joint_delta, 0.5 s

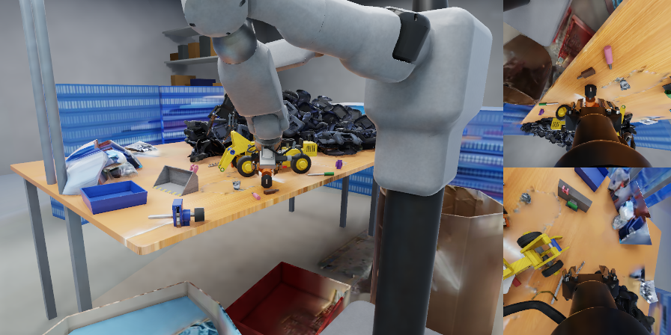R joints 44 82 -93 50 40 -6 -54, 709 34 123, 29 27 -92, 85 36 38, 71. L joints 131 24 -65 -129 98 -5 14, 406 88 38, 50 -56 -65, 74 67 0, 47. Camera -249 853 295, 67 -71 -23, -73 -68 0

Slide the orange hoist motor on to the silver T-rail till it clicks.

R500500500500500500500501 L554536494533523565510501
